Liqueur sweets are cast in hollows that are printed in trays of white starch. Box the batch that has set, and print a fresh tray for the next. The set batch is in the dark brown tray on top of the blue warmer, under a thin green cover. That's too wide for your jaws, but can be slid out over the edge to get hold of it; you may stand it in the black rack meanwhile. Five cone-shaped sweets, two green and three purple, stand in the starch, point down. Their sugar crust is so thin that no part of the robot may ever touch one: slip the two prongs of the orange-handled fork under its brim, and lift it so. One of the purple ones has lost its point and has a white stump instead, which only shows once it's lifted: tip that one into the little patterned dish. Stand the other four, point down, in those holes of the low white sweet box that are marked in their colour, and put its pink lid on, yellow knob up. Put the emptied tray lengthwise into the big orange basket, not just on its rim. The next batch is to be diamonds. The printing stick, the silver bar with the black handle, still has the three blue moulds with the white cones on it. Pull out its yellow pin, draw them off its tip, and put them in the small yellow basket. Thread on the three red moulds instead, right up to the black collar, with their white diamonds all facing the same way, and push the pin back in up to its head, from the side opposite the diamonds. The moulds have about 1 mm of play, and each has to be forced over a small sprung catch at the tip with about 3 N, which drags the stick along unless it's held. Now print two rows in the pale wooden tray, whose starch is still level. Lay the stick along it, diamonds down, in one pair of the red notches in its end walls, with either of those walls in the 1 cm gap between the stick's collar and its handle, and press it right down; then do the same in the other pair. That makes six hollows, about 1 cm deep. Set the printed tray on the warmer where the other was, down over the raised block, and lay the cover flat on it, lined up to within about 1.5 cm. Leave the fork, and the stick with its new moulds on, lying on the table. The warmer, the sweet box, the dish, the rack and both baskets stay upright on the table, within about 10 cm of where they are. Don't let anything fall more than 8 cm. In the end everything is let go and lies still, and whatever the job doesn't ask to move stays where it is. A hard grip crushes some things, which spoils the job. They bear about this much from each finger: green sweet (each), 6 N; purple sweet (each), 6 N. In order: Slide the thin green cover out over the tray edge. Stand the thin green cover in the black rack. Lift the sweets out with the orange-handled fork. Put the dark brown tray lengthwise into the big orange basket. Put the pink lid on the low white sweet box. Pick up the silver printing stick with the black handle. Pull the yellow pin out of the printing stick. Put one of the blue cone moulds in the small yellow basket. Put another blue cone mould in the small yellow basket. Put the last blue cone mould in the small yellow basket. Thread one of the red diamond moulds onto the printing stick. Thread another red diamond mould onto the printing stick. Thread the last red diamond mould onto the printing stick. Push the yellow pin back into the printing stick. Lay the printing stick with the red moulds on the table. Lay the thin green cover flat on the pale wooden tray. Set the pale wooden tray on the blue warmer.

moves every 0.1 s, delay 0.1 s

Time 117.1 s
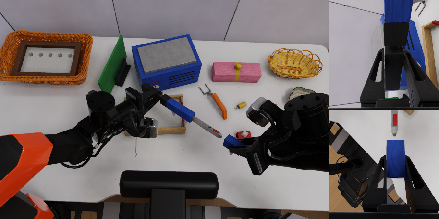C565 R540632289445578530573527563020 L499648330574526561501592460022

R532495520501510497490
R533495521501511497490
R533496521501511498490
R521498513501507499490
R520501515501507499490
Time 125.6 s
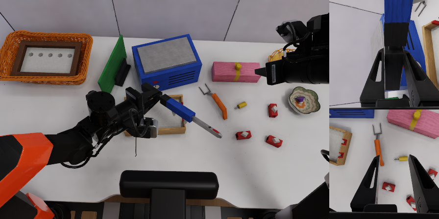C565 R563630338468579552593515534035 L499648330574526561501592460022

R474489484498494502500
R467488482499492502500
R480493489499495501500
R480494488499495501500
R474495484499495502500
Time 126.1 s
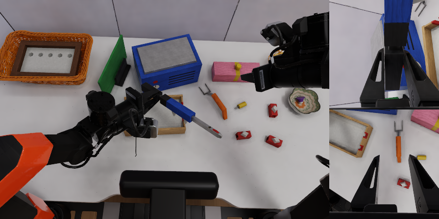C565 R551625331461579547589518543035 L499648330574526561501592460022

R467494480499493502500
R469500480499492502500
R469506481499492502500
R469510480499492502500
R480506487499495501500
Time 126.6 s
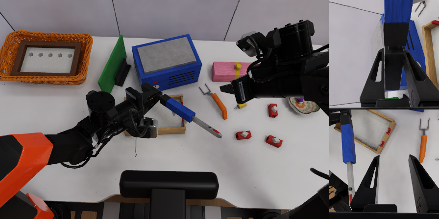C565 R536626323453579539582523552035 L499648330574526561501592460022

R482506487499496501500
R478508486499495502500
R476510484499494502500
R481508487500495501500
R488504492500497501500
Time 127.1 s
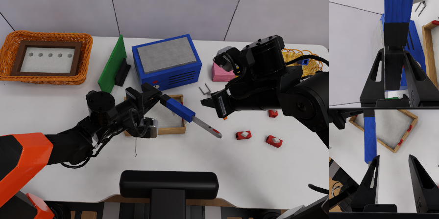C565 R526631317448579533577526559035 L499648330574526561501592460022

R490503494500498501500
R490503494500498501500
R490503494
R492502495500498500500
R493502496
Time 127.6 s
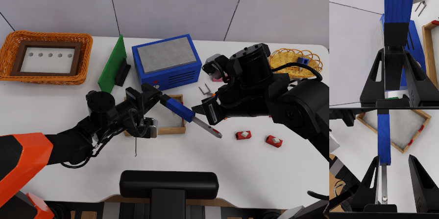C565 R521633313446578531574527561035 L499648330574526561501592460022

R493502496500498501500
R493503496
R494502497
R496501498
hold
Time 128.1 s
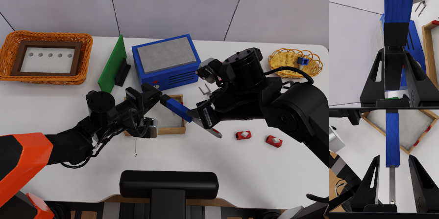C565 R518634312445578529573528563035 L499648330574526561501592460022

hold
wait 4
R496510499500499500500
R492521499
R492524498
R493521498
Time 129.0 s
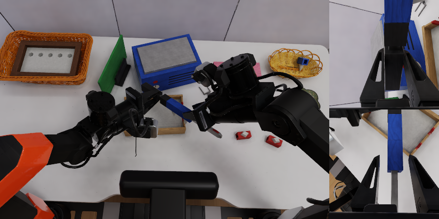C565 R516638312444577530572528564035 L499648330574526561501592460022

R496512499
R499505499
R500500500500500500464
R500500500500500500464
R500500500500500500479
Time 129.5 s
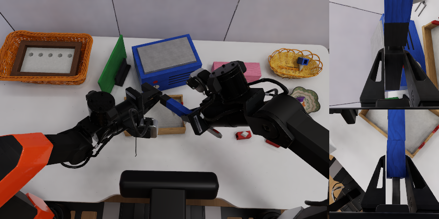C565 R514643312445578529572527563020 L499648330574526561501592460022

R500499500500500500481
R500499500500500500481
R500500500500500500481
R508497494
R516495487
R524490480
R528488475
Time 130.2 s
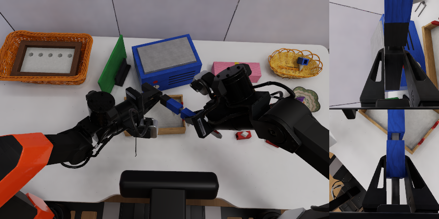C565 R517641309445578529572527564020 L499648330575526561501592460022

R521490482
R520491483
R523491481
R525490479
R524490480
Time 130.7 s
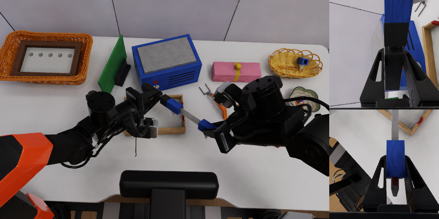C565 R527637299444578529572527564020 L499648330575526561501592460022

R523491480
R524491480
R522491481
R520491483
R512494491
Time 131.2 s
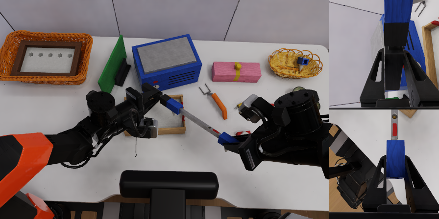C565 R537633290445578529572527564020 L499648330574526561501592460022

R505496497
R513503505501504499490
R525509510501507498490
R532511516502510498490
R532511519502511498490
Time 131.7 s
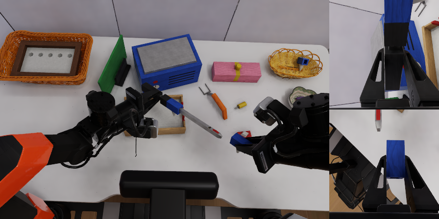C565 R545634291448579533576525560020 L499648330574526561501592460022

R530510520502511497490
R528510523501510497490
R526510527501509498490
R525511530501509498490
R525512530501509498490
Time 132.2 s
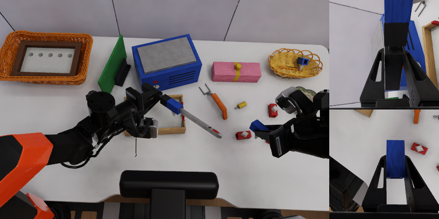C565 R559638301457579544585520549020 L499648330574526561501592460022

R525512529500509497490
R525512529500509497490
R525511530501509498490
R526511531501509498490
R526512530501509497490
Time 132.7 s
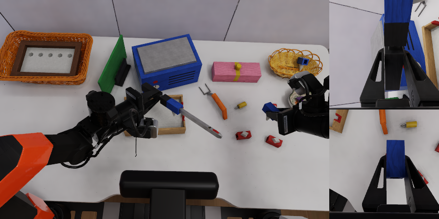C565 R570642315466579552592515536020 L499648330574526561501592460022

R526512530501509497490
R526512530501509498490
R526512529500509498490
R526512529500508498490
R526511530501508498490
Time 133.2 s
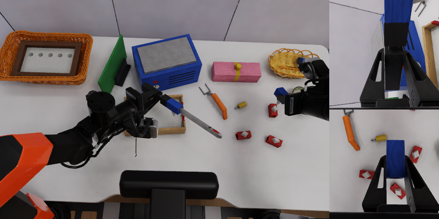C565 R582646328478578558597510523020 L499648330574526561501592460022

R526512530501509498490
R526512530501509498490
R526512530501508498490
R527512530501508498490
R526513530500508498490
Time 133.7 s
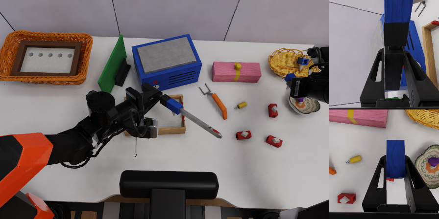C565 R594650342489577563599506510020 L499648330574526561501592460022

R526513530500508498490
R525512530501508498490
R523512532501508498490
R521512534500507498490
R520512534500506498490
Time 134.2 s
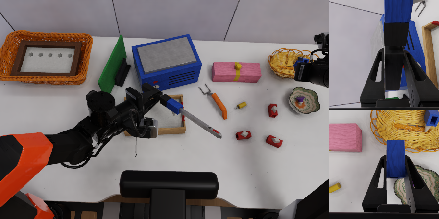C565 R605654357500575566600503497020 L499648330574526561501592460022

R518514534500506499490
R517515534499506499490
R516515531499505499490
R512523523499503499490
R508529515499503500490
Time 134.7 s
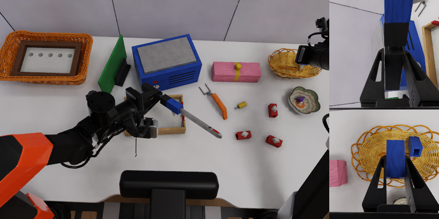C565 R613657372508574567599500488020 L499648330574526561501592460022

R506527509
R504523503
R503519501
R502516499
R502512499
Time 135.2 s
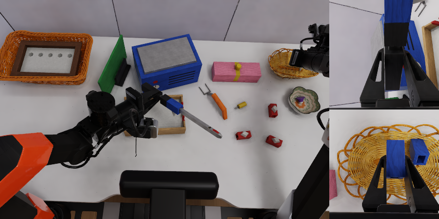C565 R615667376509574567599500486020 L499648330574526561501592460022

R502511499
R502509500
R502509500
R502510499
R502510499
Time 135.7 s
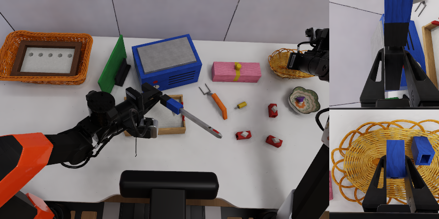C565 R615671376509574567599500486020 L499648330574526561501592460022

R502507499
R502503500
R502501500
R502501500
R502501500
R502501500
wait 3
R500500500500500499514
R500500500500500499510
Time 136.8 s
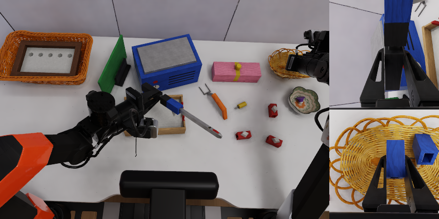C565 R615673375510574566599500486020 L499648330574526561501592460022

R500500500500500500507
hold
hold
hold
R501489499
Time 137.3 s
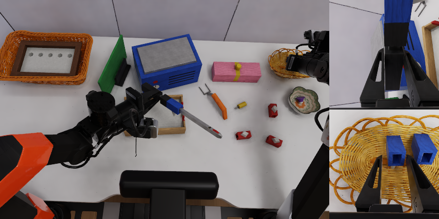C565 R615673375510574566599500485029 L499648330574526561501592460022

R501477499
R501463500
R502454501
R493452496501498500500
R483454492501495501500
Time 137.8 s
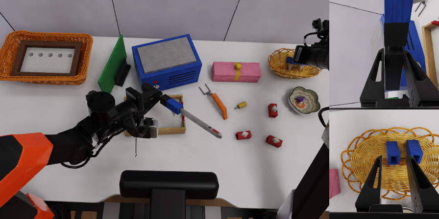C565 R615660375510575565599500485029 L499648330574526561501592460022

R470459484500492502507
R461461480499491502507
R461470478499491502500
R465477481500491502500
R469484480498492502500
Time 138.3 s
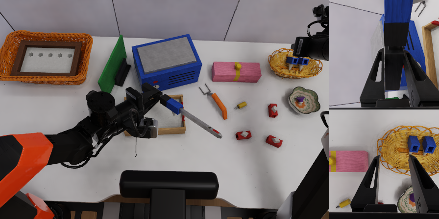C565 R599643367498576565600503499035 L499648330574526561501592460022

R468489480498493502500
R467491481499492502500
R465491479499492502500
R466491479499492502500
R466491478498492503500
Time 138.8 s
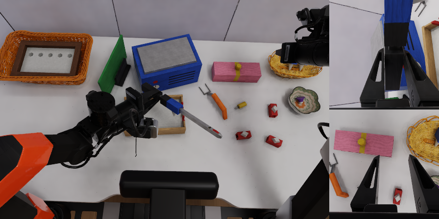C565 R583639358487578561599507512035 L499648330574526561501592460022

R467492478498492503500
R466493479498492502500
R466493478498492502500
R466493478498492502500
R467493479498492502500
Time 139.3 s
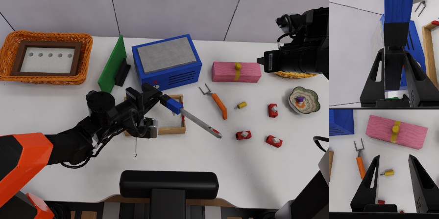C565 R568637350477579557596511524035 L499648330574526561501592460022

R466493479498491503500
R467493479499492503500
R467492479499492502500
R467492479498491502500
R467493479498492502500
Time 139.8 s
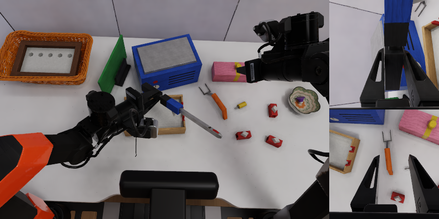C565 R552634341466579550592516537035 L499648330574526561501592460022

R467494480498492502500
R466495479498491502500
R467495480498492502500
R467497480498492502500
R466498480498491502500
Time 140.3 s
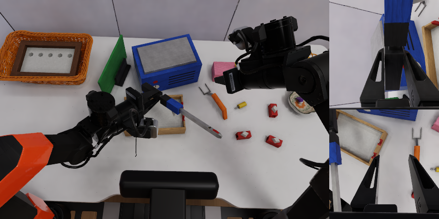C565 R535631332457579543585521548035 L499648330574526561501592460022

R468499480498492502500
R469504481498492502500
R472508483498493502500
R476510485498494502500
R481508488499495501500
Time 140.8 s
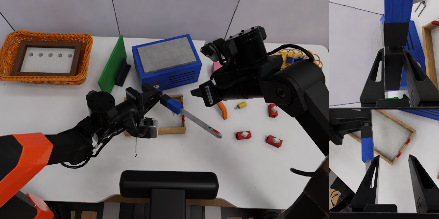C565 R520633324449579535578525558035 L499648330574526561501592460022

R488504492500497501500
R491503493500498501500
R492504493499498501500
R491504493499497501500
R492503495
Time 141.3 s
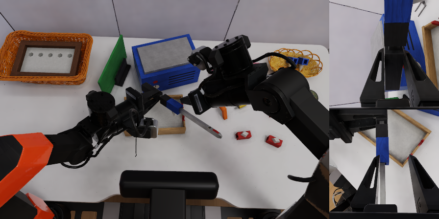C565 R514635321446578531574527561035 L499648330574526561501592460022

R493503495
R493503495500498500500
R494503495
R495502496499498500500
R497501497
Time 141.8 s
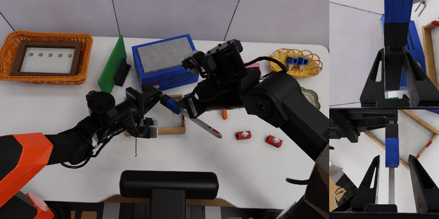C565 R511636319444578530572528563035 L499648330574526561501592460022

hold
hold
R499501499
hold
hold
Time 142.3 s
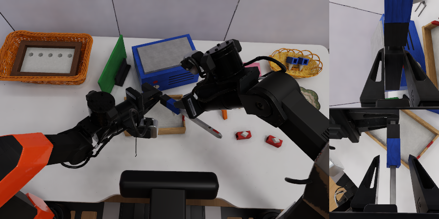C565 R511636319444578529572528563035 L499648330574526561501592460022

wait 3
R497512499501500501500
R493523499
R493525497
R493521498
R496510500
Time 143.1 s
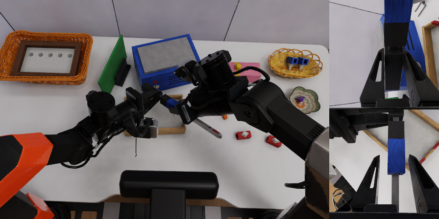C565 R508644318443577528571529564035 L499648330574526561501592460022

R500504500
R501499501501501500464
R501499501501501500464
R500499501500501500479
R500499501500500501481
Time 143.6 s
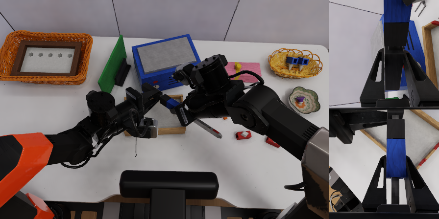C565 R507646318444578529572528564020 L499648330574526561501592460022

R500499501500500500481
R500499501500500500481
R508496494
R517493487
R524489479
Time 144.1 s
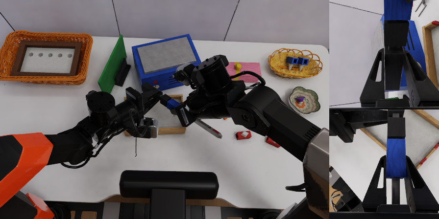C565 R509646317444578529572528564020 L499648330575526561501592460022

R528486475
R522489481
R523489481
R526488478
R522490481
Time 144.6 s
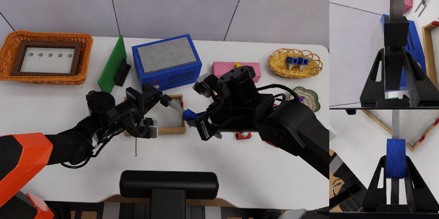C565 R519641307444578528571528564020 L499648330575526561501592460022

R522489481
R525489479
R526488478
R524489479
R524490479
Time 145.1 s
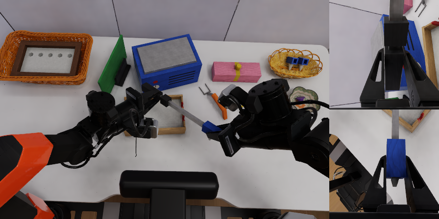C565 R529637298444577529571528564020 L499648330575526561501592460022

R524490479
R523490480
R521491482
R525493496502505499490
R531494509503510498490
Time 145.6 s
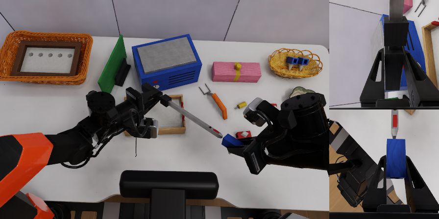C565 R539633289444578529572528564020 L499648330575526561501592460022

R532498519503512497490
R530502523502512497490
R529504525502511497490
R518503516500507498490
R515506518500506499490
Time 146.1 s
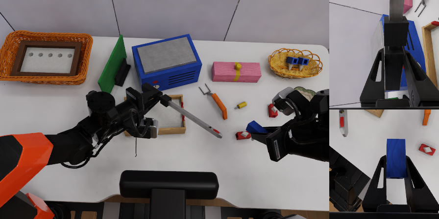C565 R554633297454579542583521551020 L499648330575526561501592460022

R518508525501507498490
R523511531501510497490
R515509521500506498490
R516510521500506498490
R520510527500508498490
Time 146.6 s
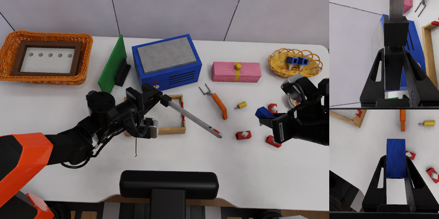C565 R562636308461578548589518543020 L499648330575526561501592460022

R523511531500509498490
R515509521500505498490
R515508522500506498490
R519508526501508498490
R523510532501509498490
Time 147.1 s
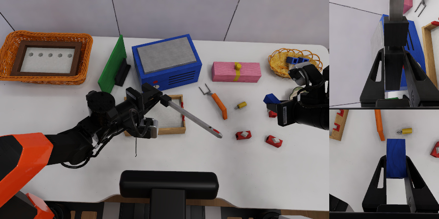C565 R570639319469579554593514533020 L499648330575526561501592460022

R516509522500506498490
R516509522500506498490
R520509526501507498490
R524510531501509498490
R516510521500506499490
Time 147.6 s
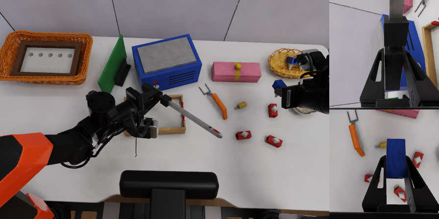C565 R579642331479578559597510521020 L499648330575526561501592460022

R515509522500506498490
R520509526501508498490
R523511531502508498490
R516510521500505498490
R515510521499506498490
